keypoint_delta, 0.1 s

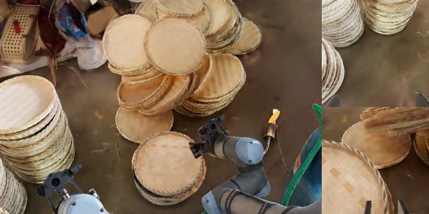R 126 1238 773, -46 71 54, 76 0 64, 35. L -239 978 407, -32 86 39, 78 0 63, 88. Camera 1408, 0 80 60, 100 0 0

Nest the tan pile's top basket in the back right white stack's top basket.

R499506501497500497504500502
